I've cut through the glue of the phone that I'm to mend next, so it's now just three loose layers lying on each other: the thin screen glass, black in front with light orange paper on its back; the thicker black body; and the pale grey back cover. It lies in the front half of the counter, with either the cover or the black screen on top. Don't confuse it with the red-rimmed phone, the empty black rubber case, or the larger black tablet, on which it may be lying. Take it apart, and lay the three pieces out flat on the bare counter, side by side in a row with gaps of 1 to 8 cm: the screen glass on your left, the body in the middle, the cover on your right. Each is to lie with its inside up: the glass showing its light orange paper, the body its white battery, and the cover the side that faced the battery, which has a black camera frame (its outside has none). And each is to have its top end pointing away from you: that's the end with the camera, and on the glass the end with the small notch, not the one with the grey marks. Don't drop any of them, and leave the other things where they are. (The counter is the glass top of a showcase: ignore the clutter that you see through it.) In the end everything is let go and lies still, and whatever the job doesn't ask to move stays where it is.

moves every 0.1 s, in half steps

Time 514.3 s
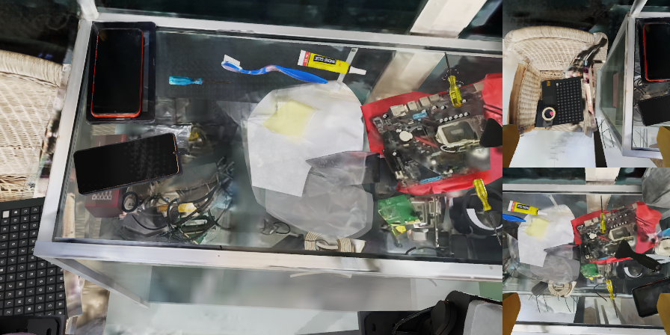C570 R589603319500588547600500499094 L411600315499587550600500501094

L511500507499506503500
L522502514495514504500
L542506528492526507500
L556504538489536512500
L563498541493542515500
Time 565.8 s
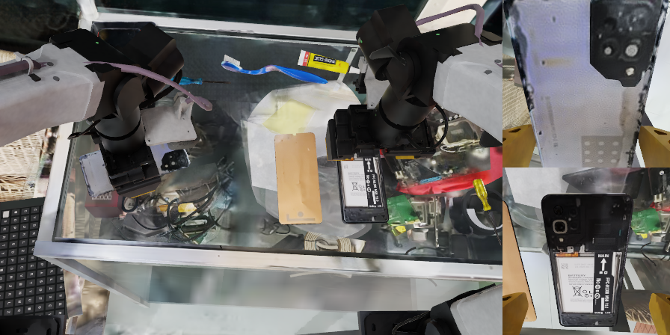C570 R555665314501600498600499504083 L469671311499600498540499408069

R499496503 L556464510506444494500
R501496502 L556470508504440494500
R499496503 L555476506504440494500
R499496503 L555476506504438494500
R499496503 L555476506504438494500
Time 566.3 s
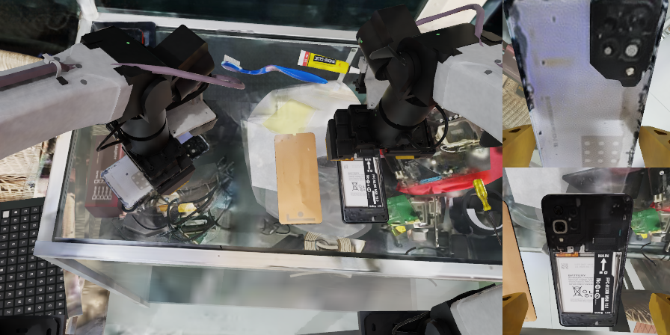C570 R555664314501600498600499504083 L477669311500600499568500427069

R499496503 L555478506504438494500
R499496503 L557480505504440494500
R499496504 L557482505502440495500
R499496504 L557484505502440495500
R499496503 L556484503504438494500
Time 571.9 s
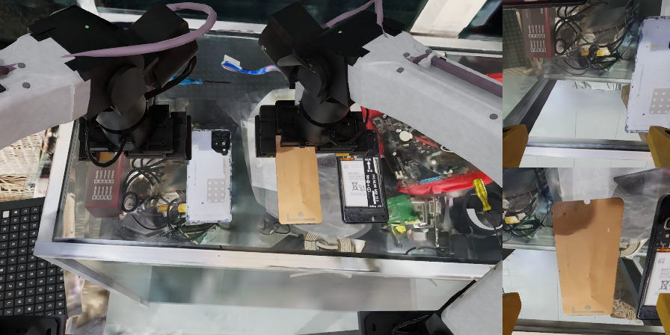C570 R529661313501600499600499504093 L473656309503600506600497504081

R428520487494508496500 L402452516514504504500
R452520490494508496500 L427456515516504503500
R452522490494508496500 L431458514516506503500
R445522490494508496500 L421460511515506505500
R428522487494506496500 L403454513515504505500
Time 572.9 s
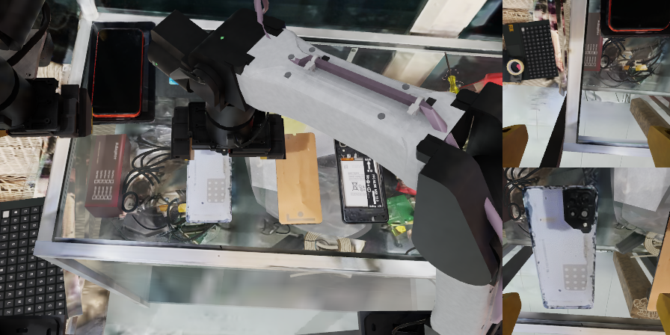C570 R502661311500600499600500503093 L444645313503599515600497506081

R474528492495508493500 L453460512512508504500
R473528490496506495500 L454454514516506503500
R478528491494504494500 L463452515516504503500
R489526493494504494500 L474462511513504502500
R495526493496502495500 L482472510510504503500
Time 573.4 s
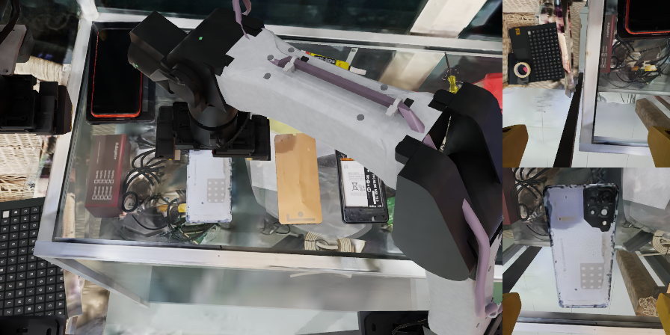C570 R497660310500600499600500502093 L438644313501599516600498504081

R500524494496502495500 L488478508507502502500
R503522490496502495500 L489484506
R503520490496500495500 L489490504503500503500
R503520490 L488496502501500502500
R503520490 L488496502
R503520490 L488494502
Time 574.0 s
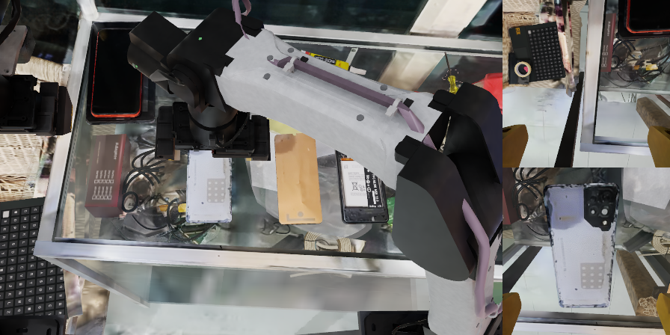C570 R497660310500600499600500502093 L438644313501599515600498503081

R503520490 L488492502
R503520490 L488492502
R504520492 L488492502
R504520494 L490492501
R505518496 L494492502
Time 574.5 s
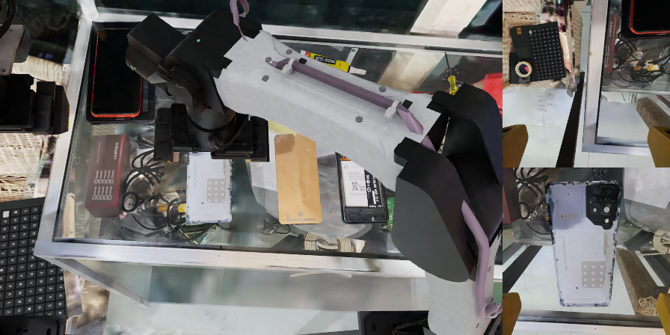C570 R497660310500600499600500502093 L436644313501599515600498503081

R505518496 L496492501
R505518496 L498492501
R505518496 L498492501
R505518496 L498492501
R505518496 L498492501
R505518496 L498492501
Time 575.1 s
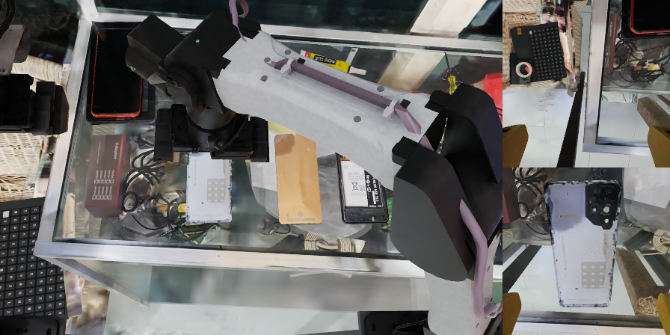C570 R497661309500600499600500502093 L436644313501599515600499503081

R505516496 L498492501
R505510496 L498492501
R503506497 L499492503
R503504497 L499494503
R503504497 L499496503
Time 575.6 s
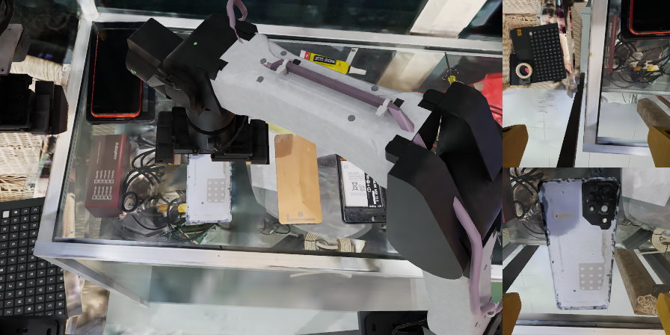C570 R497662309502600498600498502093 L436644313501599516600499503081

R501504497 L499496503
R502502499 L499496503
L499496503
L499496503
L499496503
L499498503
L499498503
hold
R504530492497502497500
R507558489496504495500
R505550490496504495500
R500550489
R491544493
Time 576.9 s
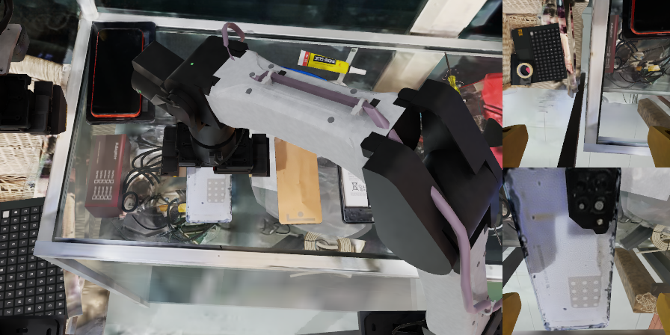C570 R499672307504600496600496500093 L436644313501599516600499503081

R491544493
R499542492
R499534496
R499528498
R499526498
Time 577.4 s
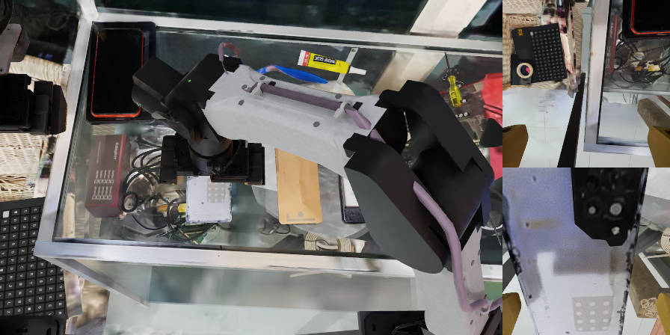C570 R498677307503600496600497500093 L436644313501599516600499503081

R504532494
R506536494
R508536493
R507528495499500496500
R506522498
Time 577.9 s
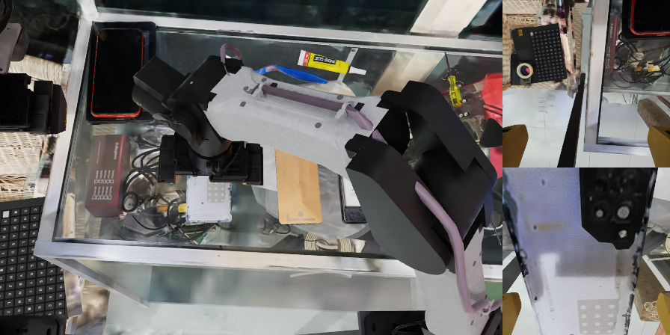C570 R497677307501600497600499500093 L436643313501599516600499503081

R505522496
R506522498
R506522498
R506522498
R506522498
R505522496
R506522498
R506522498
R506522498
R506522498
R506522498
R506522498
R506522498
R502510499499500498495
R500500500500500500495
R500500500500500500491
R503500501500500500491
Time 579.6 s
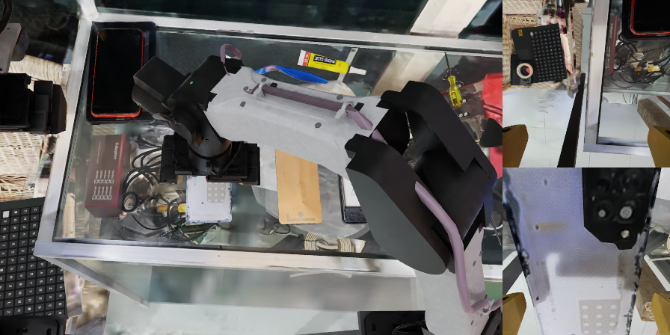C570 R497677307501600497600499500084 L436643313501599516600499503081

R503500501500500500491
R503500501499500498491
R503500501499500498491
R501500502502500499491
R501500504502500499491
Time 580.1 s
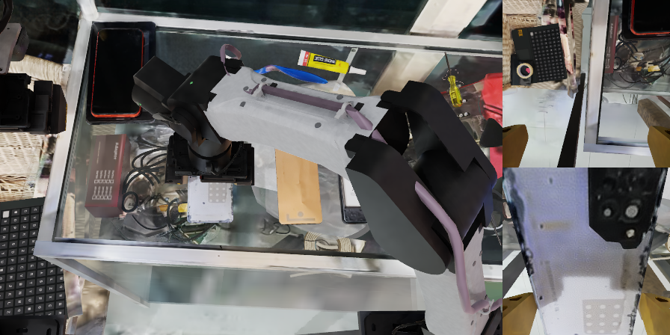C570 R496677307500600497600500500070 L436643313501599516600499503081

R501500504502500499491
R503500501501500497495
R503500501501500497495
R503500503502500499495
R501500504502500499506
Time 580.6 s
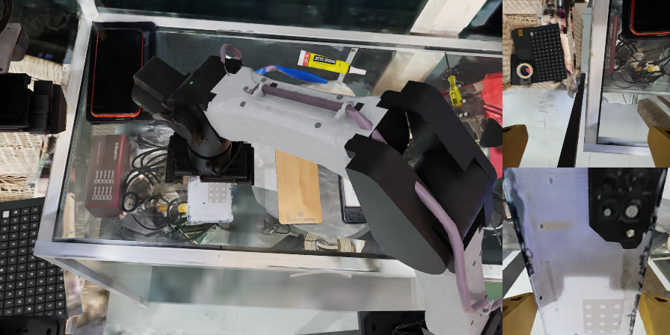C570 R496677307500600497600500500069 L436643313501599516600499503081

hold
R515476505
R525450510503502501500
R551446512
R567442516508500506500
R575444520511500507500
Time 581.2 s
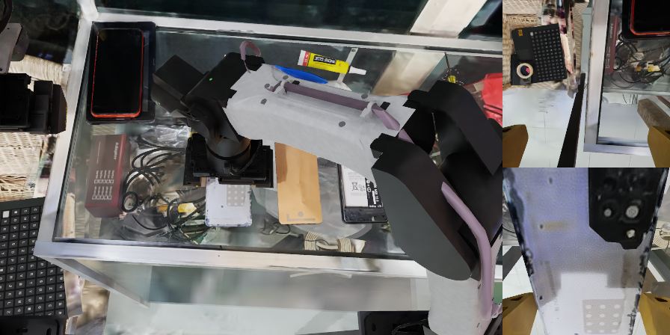C570 R505674305504600494600496498069 L436643313501599516600499503081

R578450521511496507500
R579460521511494507500
R584464521511494507500
R559468522511494507500
R556468520510494505500
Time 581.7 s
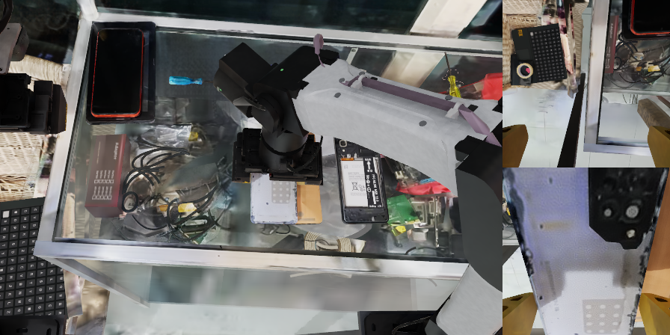C570 R521671306503600494600497497069 L436643313501599516600499503081

R564472520510492505500
R583474519510494505500
R560472521513494506500
R558474520512492504500
R566478519512492504500
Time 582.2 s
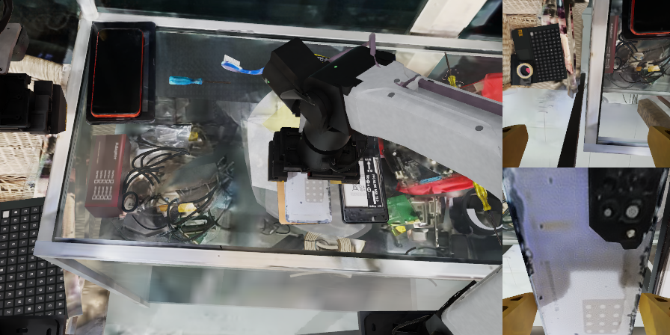C570 R534670306502600494600498498069 L436643313501599516600499503081

R584480517510492503500
R562478518511492502500
R560480519511490502500
R570484518511492502500
R586486516511494502500
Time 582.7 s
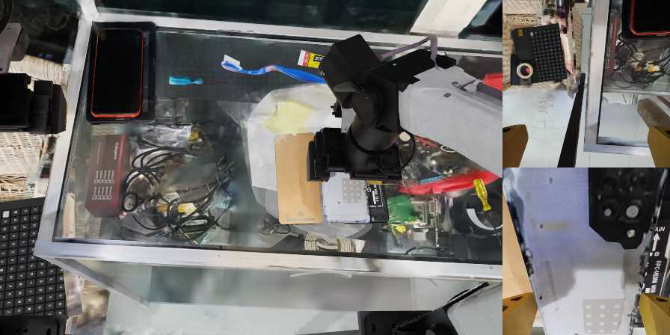C570 R547670306501600493600499498069 L436643313501599516600499503081

R561482517511492502500
R561484517511490500500
R571488515511490500500
R588490515511492500500
R563486516511490500500
